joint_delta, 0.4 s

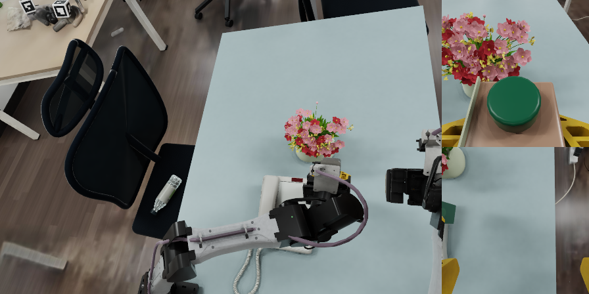R joints -12 76 98 -85 -6 -10, 269 -345 318, 47 2 -88, 1 -100 -2, 94. L joints -68 130 114 -30 -52 -41, 334 -164 194, 90 -10 -43, -10 -99 3, 42. Camera 3 -203 974, 43 37 -82, 18 -93 -33

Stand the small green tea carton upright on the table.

L500640610582529578493
